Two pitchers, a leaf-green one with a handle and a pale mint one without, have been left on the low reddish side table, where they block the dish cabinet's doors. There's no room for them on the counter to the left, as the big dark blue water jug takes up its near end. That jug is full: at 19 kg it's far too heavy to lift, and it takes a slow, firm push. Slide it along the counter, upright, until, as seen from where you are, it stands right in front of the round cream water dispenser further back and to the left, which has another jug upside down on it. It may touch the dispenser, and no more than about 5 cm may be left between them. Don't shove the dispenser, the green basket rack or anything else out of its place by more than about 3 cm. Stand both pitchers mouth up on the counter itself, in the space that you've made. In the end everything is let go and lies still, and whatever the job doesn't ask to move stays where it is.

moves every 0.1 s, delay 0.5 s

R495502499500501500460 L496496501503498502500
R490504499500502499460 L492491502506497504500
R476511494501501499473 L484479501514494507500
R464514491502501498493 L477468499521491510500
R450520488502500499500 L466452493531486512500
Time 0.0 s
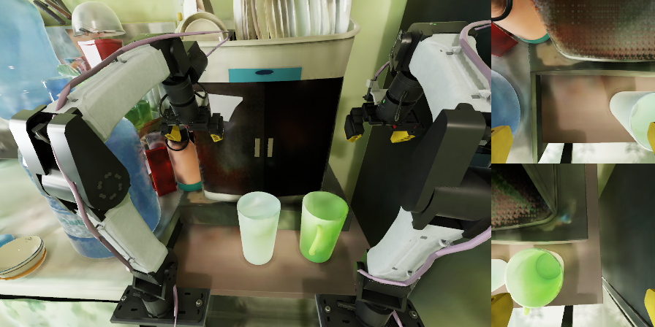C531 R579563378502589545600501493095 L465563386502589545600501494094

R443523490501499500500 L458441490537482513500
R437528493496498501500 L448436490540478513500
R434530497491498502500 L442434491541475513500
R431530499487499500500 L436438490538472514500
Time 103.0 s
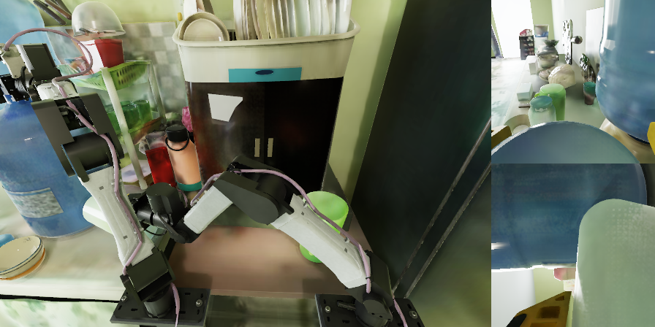C531 R405607372408503540502600497009 L334527405404498527527499596095

R501492500
R500497500 L499502499
L499503500
R500505500 L499503501
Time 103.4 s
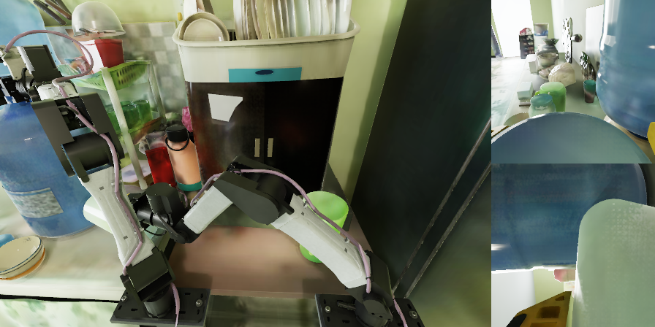C531 R405607373409502541501600498009 L334527404404499527527499596095

R500505500 L499503501
R500505500 L499503501
R500504500 L499502501
R500504500
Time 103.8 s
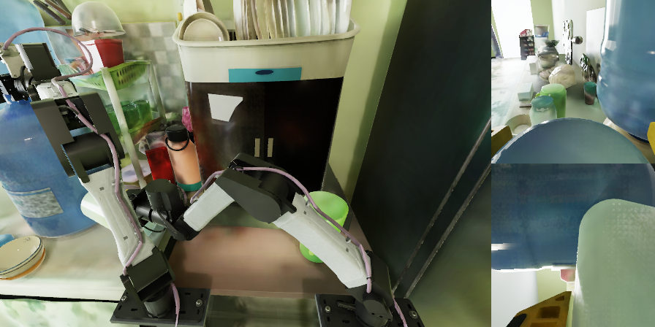C531 R405603373409500541499600498009 L334526404404498527527498596095

R500504500
R500504500
R500503500
R496504499501497500492 L501507500498504498500
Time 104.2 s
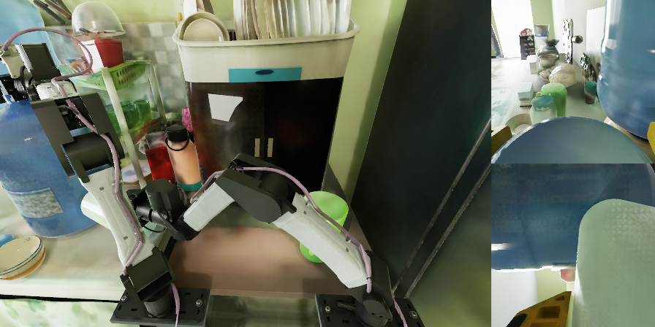C531 R405603373409500541500600498009 L334526404404498527527499596095

R493505497503495501492 L503514500496508497500
R492505498503495501492 L502514501497507497500
R493504499503496501492 L501506501498505498500
R492504502503497501492 L498503503499503499500
R491506503502498501492 L496503503
R491506504 L495504502
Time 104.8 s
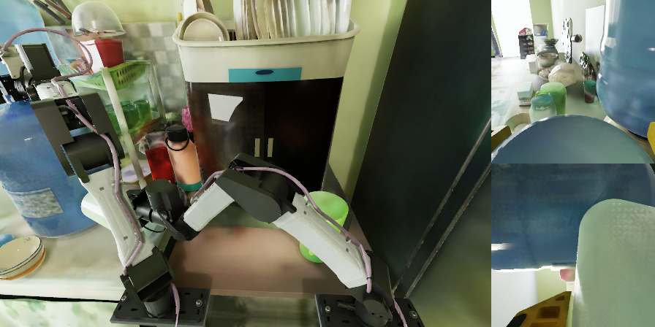C531 R405604373409500541500600498009 L334528404404500528528500596095

R492508504 L493505502
R492508505 L490508501499499499500
R491506506502500500492 L488510501
R491505509 L485513501498498498500
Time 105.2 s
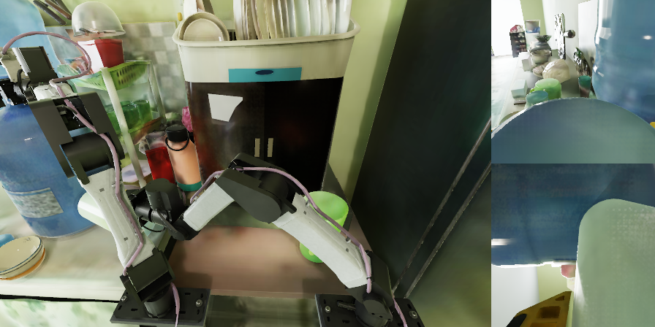C531 R404603372408499539499600499009 L334529404405501533533500595095

R491504511502502501492 L483517502498498498500
R491503515502503501492 L481520502498498498500
R491502517502504501492 L480525503497498497500
R492500520503505502492 L479527503497498497500
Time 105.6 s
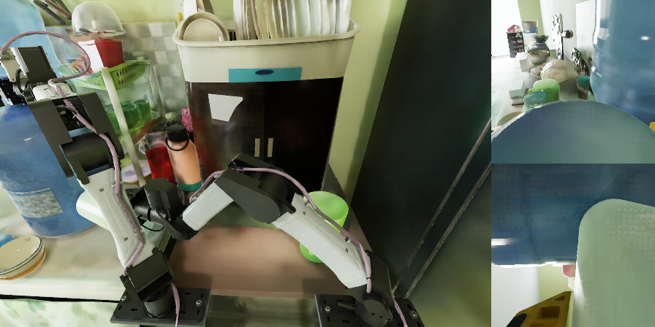C531 R404602372408499539498600499009 L334529404406501534534500594095

R493500523503506502492 L477529503497497496500
R493499526503507502492 L475531503496497496500
R494499530503509502492 L473533503496497496500
R495498532503510502492 L472534503496497496500
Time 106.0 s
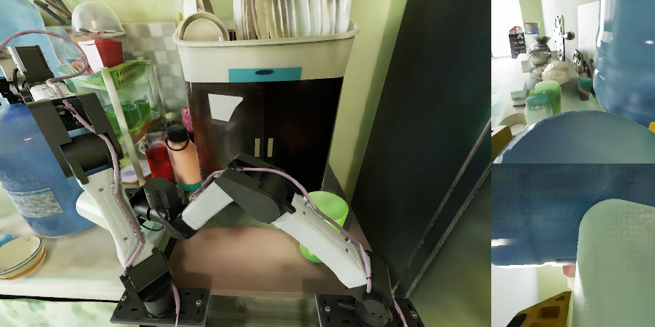C531 R403602372408499539499600499009 L333528403406500533533500594095

R495498534503510502492 L472535503496497496500
R495498535503511502492 L471536503496497496500
R495498537503511502492 L470536503496496496500
R495498537503511502492 L469536504496497496500
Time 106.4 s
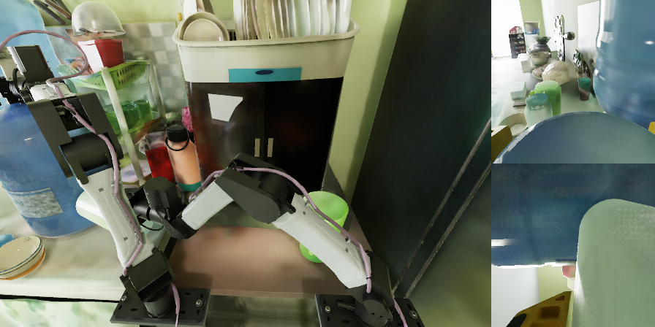C531 R403602372408499539499600499009 L333528403406500533533500594095

R494498538503511502492 L469536504496497496500
R494498539503511502492 L468536505496497496500
R493499540503511502492 L468536505496497496500
R493499540503511502492 L467536506496497496500
R493499541503511502492 L467537507497497496500
R493500540503511503492 L467537506497498496500
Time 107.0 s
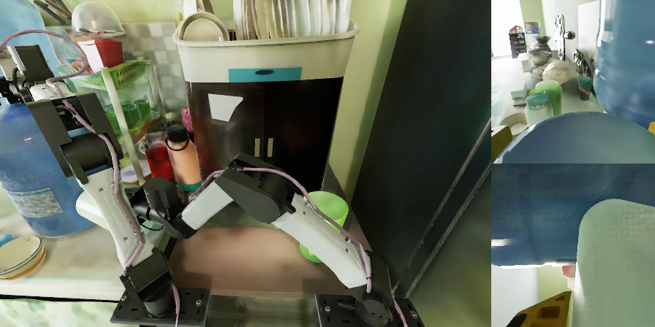C531 R403602372408499539499600499009 L333528403406501533533500594095

R494500540503510503492 L467537506497498496500
R495500539503509503492 L468537505496498496500
R494501540503509503492 L467538506496498496500
R494501541503509503492 L467538507496498496500
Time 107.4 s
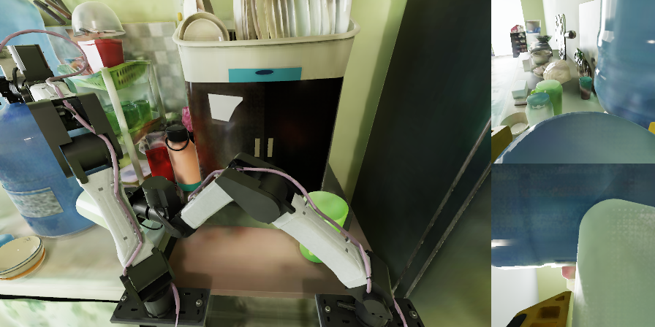C531 R403601373408500539500600499009 L332528404405501532532500595095

R494502542503509503492 L466538507497498496500
R493502543503509503492 L466538508497498496500
R493502543503509503492 L466538508497499497500
R494502543503509503492 L466538508497499497500
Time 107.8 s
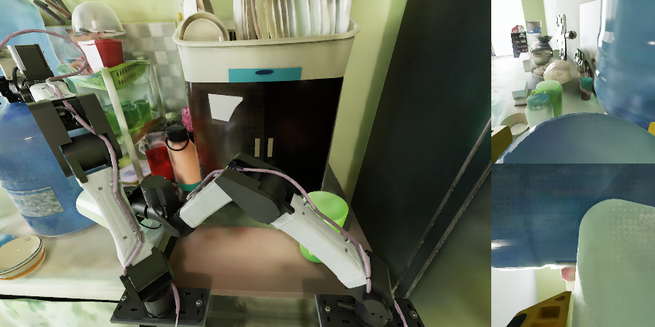C531 R402601373408501540500600498009 L332528404405501532532500595095

R494503543503509504492 L466539509497499497500
R494503544503509504492 L465539509497499496500
R494503544503509504492 L465539509497499496500
R495503544503509503492 L466539509497499496500
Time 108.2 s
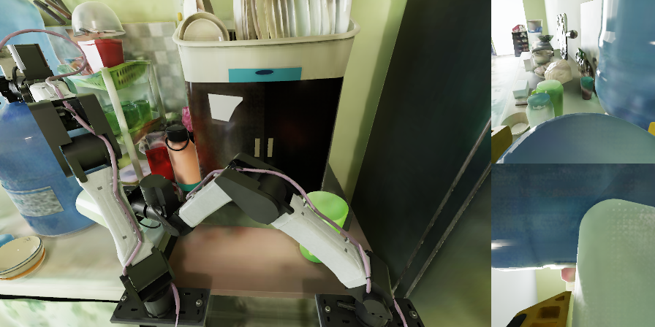C531 R401601374408501540500600498009 L331528404405502531531501595095

R495503544503509503492 L467540509496500496500
R496503544503510503492 L467540509496500496500
R496504544503510503492 L467541509496500496500
R496505545503510503492 L467541509496500496500
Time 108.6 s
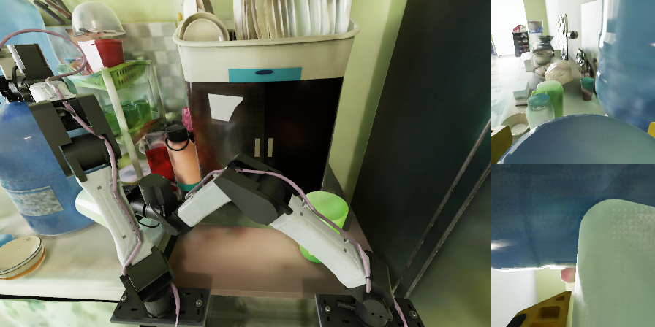C531 R400601374408501540500600498009 L330528405405501530530500595095

R496505545503510503492 L466541510496500496500
R495505546503510503492 L466541510496500496500
R496505546503510503492 L466541510496500496500
R496505546503510503492 L466542510496500496500
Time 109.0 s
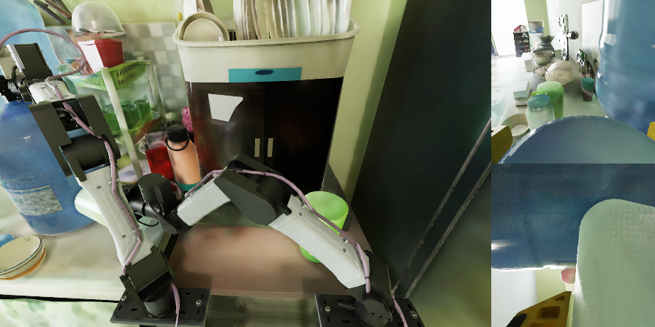C531 R400601375408501540500600498009 L329528405405501530530500595095

R497505546503510503492 L466542510496500496500
R498506545503510503492 L467543509496500496500
R498506545503510503492 L467543509496500496500
R498506546503510503492 L467543509496500496500
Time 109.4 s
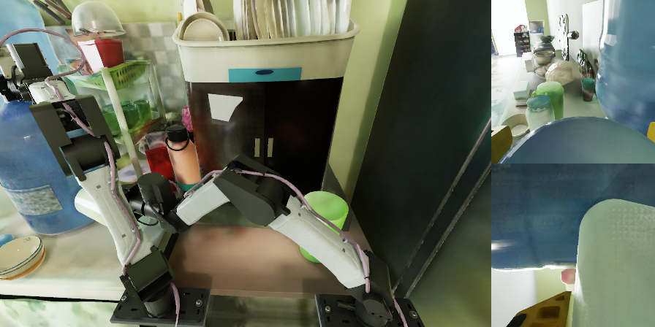C531 R399601376408501540500600498009 L329527406405501530530500595095

R497506546503510503492 L466543510496500496500
R497507547503511503492 L466544510496500495500
R497507547503511503492 L465544510496500496500
R497507547503511503492 L466544510496500496500
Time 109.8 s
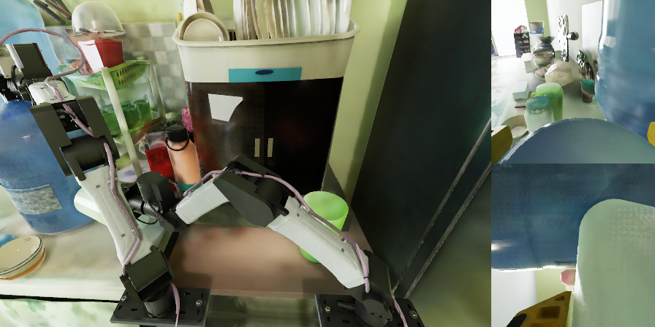C531 R398601377408501539500600498009 L328527407405501530530500595095

R497507546503511503492 L466545510496500496500
R497507546503511503492 L466545510496500495500
R498507546503511503492 L466546509495500495500
R498508546503511502492 L466546510495501495500
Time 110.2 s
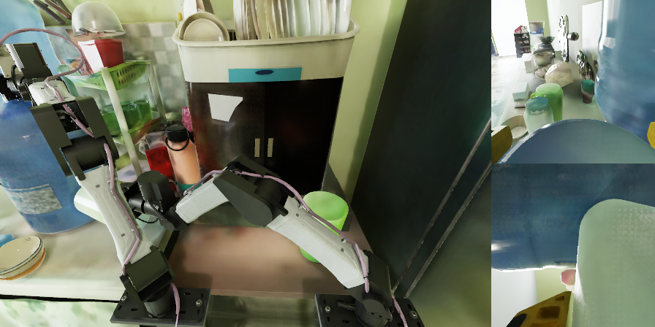C531 R398601378408501539500600498009 L327527407404501530530500596095

R499508546503512502492 L467547509495501495500
R499508546503512502492 L467547510495501495500
R499509546503512502492 L467547509495500495500
R499509547503512502492 L466547510495500495500
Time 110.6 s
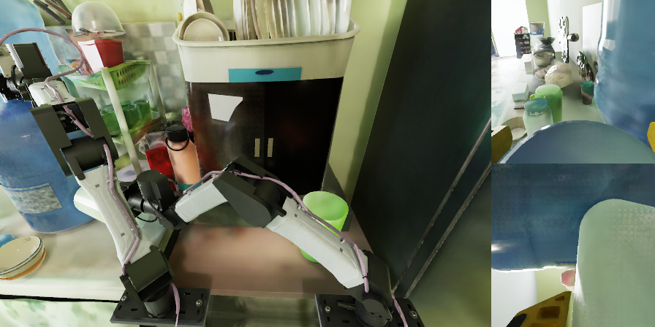C531 R397601379408501539500600498009 L326527408404500529529500596095

R499509547503512503492 L466548510495501494500
R497510541503509502492 L470544511495501495500
R495511533503507503492 L474540511496502496500
R498511527503505503492 L480535510496502496500
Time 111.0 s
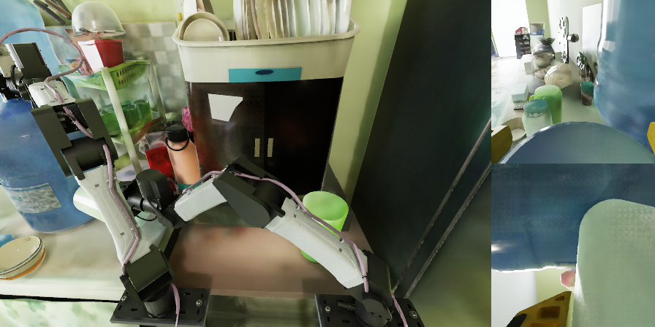C531 R396601379408501538501600498009 L325527409404500529529499596095

R498512523503504502492 L485532510496503496500
R499512519503504502492 L489529510496503497500
R499513517503503502492 L491527510497504497500
R499513514503503502492 L493525510497504497500
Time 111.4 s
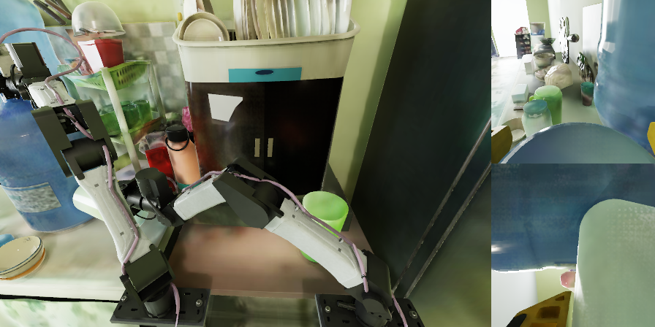C531 R395601380407501538501600498009 L324526409404500529529499596095

R498513512503502502492 L496524510496504496500
R498513510503502502492 L498522509496503496500
R498514508503501502492 L500520509496504496500
R499514506503501502492 L502518509496504496500
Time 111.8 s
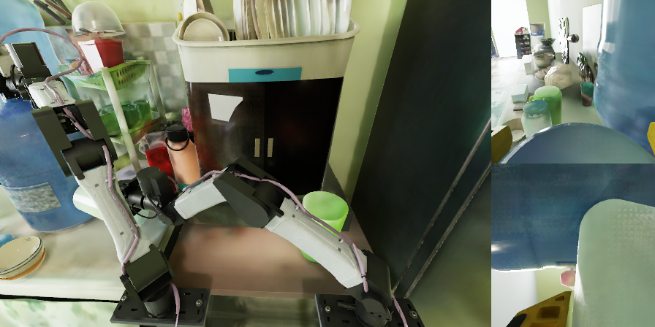C531 R395601381407501536501600498009 L324526409404499529529499596095

R499514506503501502492 L501517508496503497500
R499514506503501502492 L501516507497502497500
R498514507503501502492 L500515507497502497500
R498513507503501502492 L500513506497502497500
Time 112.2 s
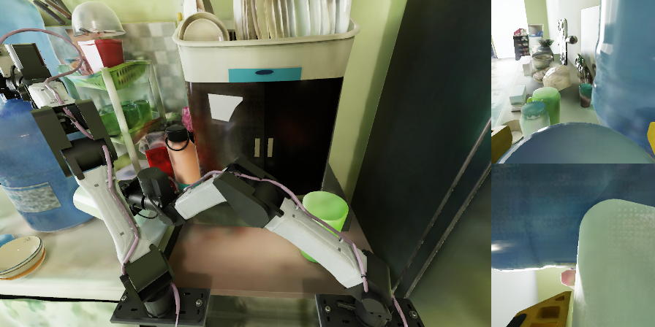C531 R396601381407501536500600498009 L325526410405499530530499595095

R498513507503501502492 L500513506497502497500
R498513507503501502492 L500513506498502498500
R498513507503501502492 L500512506498502498500
R498513507503501502492 L500511505498501498500
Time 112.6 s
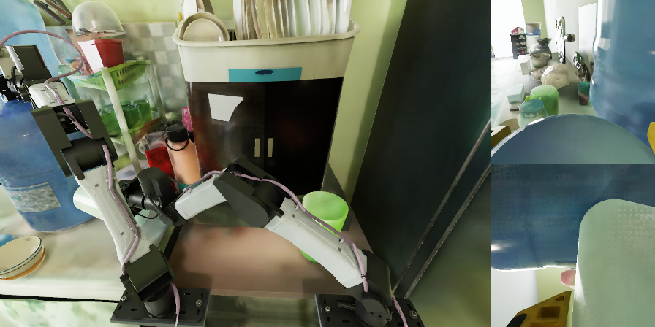C531 R396601381407501536500600498009 L325528410405500531531500595095

R498513507503501502492 L499511505498501498500
R498514507503501502492 L499511504498501498500
R498513507503501502492 L498511503498500498500
R498514507503501502492 L498511502498500497500
R498514507503501502492 L498511502498500497500
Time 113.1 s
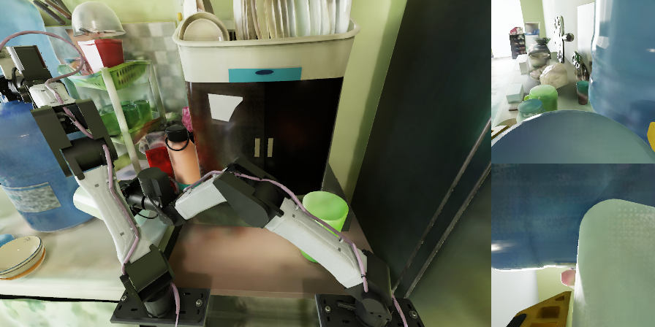C531 R396601381407501536500600498009 L325528410405500532532500595095

R498513507503501502492 L498511502498500497500
R498514506503501502492 L498510502498500497500
R498514507503501502492 L498510502498500497500
R498513507503501502492 L498510502498500498500
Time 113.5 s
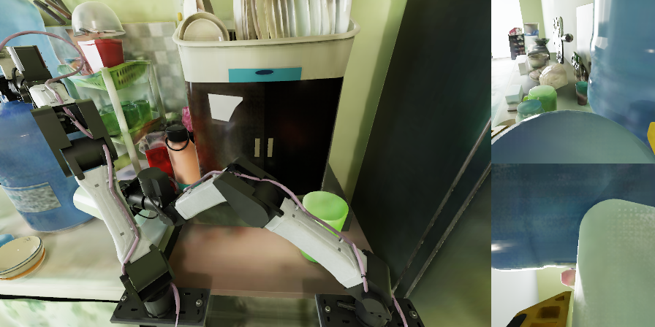C531 R396601381407501536500600498009 L325528411405500533533500595095

R498514507503501502492 L498509502498500498500
R498513507503501502492 L498509502
R498514507503501502492 L498509502
R498513507503501502492 L498508502
R498513507503501502492 L498508501
R498514507503501502492 L498508502
R498513506503501502492 L498508502
R498513507503501502492 L499508502
R498514507503501502492 L498508502
R498514507503501502492 L498508502
R498513507503501502492 L498508502
R498514507503501502492 L498508502
R501512506503500502492 L502507500
R504510505503499502492 L507506498
R511508505503498501492 L519504493
R517506505503497499492 L529504487498498498500
R525501504505497494492 L543498480499499499500
R531486504507496491492 L554490474501499500500
R535466500512495487492 L566488473500504498500
R538464496514494480492 L574484475500509497500
R543472488517492472492 L579488472498515493500
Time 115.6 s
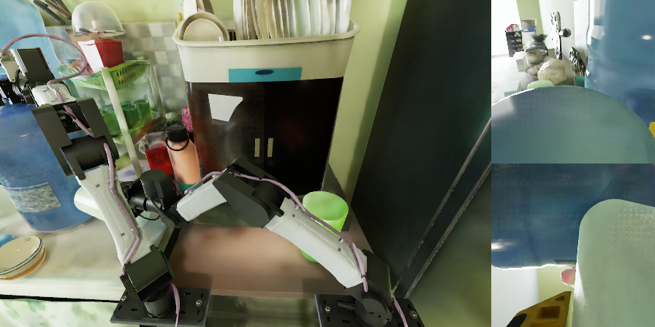C531 R397604381406501535500600498009 L328532411406504534534502594095

R547485482518491464492 L582487469498519491500
R555498474519488459492 L582483465499521490500
R563508469518486455492 L583482463500522490500
R571518465517482454492 L582484466501522491500
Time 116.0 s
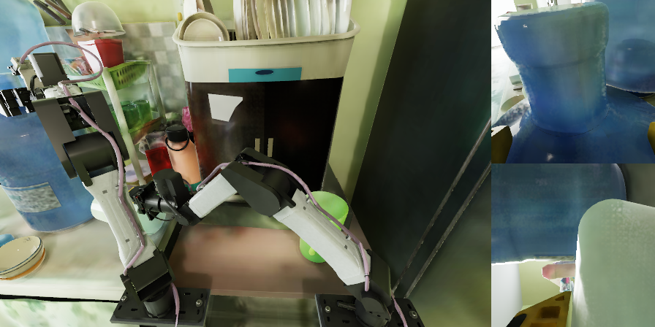C531 R407606380406512533514599501009 L344539404408515535537509593095

R576524464516480453492 L582490469500522491500
R577533465514477454492 L582495474499523492500
R576540465512474455492 L581498476499523492500
R572549469509471455492 L577499476500524493500
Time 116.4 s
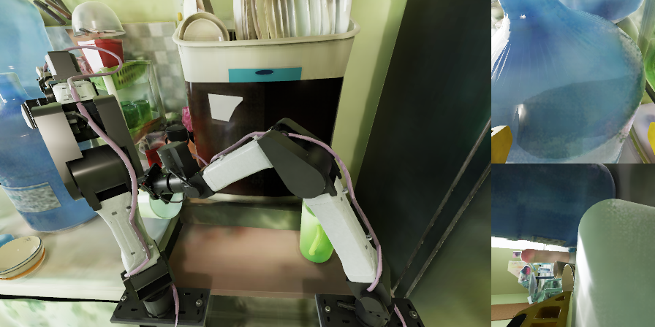C531 R421594374410533530539590520009 L370548396422538549557513581095

R570554473507469456492 L573498475501523494500
R564556480505467457492 L560494477503520496500
R560554485504466458492 L549490481505518497500
R552550490503464459492 L531483488508512499500
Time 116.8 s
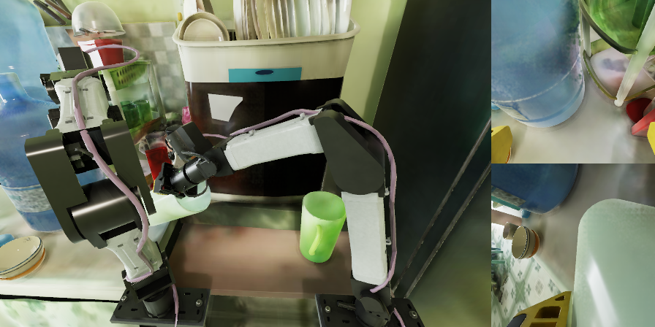C531 R441593364423560523563564543009 L396555387444557560577509563095

R544548495502463460492 L519479494511508502500
R538545500501465462492 L508473501513504505500
R537542503501467464492 L502469505515502506500
R534535504499472468492 L497466508516501507500
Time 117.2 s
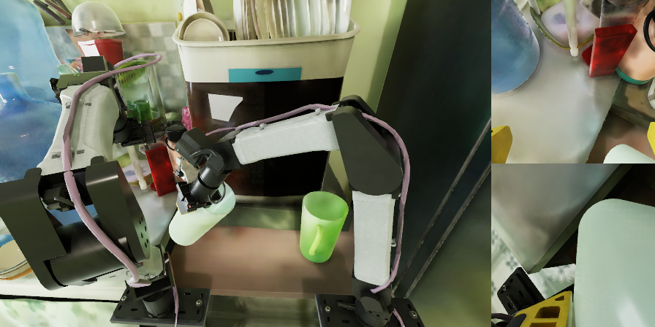C531 R459604357446583512567533567009 L420564378470571563591503541095

R531529503498476472492 L495465509517500507500
R528522501497483477492 L494464509517500507500
R526517500496488481492 L494464509517500508500
R524514499496493484492 L494466510516500507500
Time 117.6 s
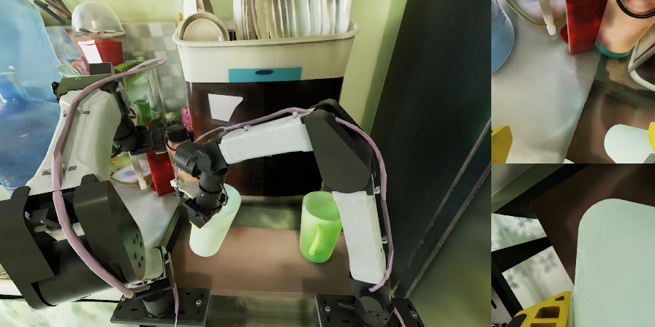C531 R466615357472596503547511588009 L428568374480577561595499533095

R521512498495496487492 L494469511515500507500
R520511497495498488492 L494475512512499505500
R519511497495499488492 L495482511509499504500
R519511497495500489492 L496488508506499502500
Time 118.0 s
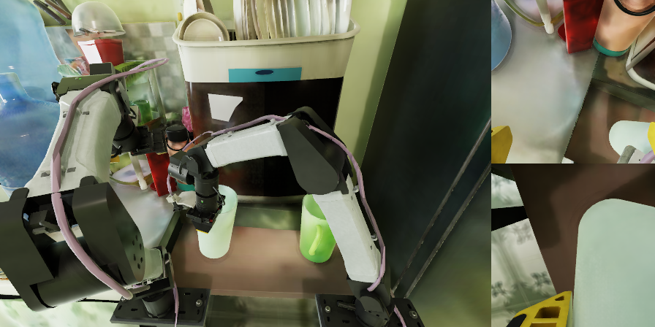C531 R469621358488599502528502596009 L429567373480576562595499532095

R519511497495500489492 L497493505503499501500
R518511497495500490492 L498497502
R516507496496500491492
R511502496497500494492
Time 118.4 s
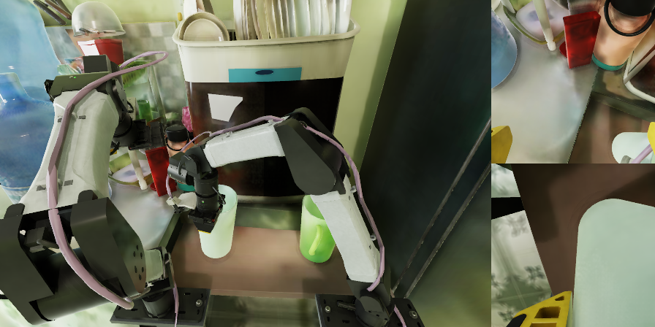C531 R470622359491600502524500597009 L428562374478569569595499531095

R507499496498500497492
R503498497 L500502500
R502499498
hold
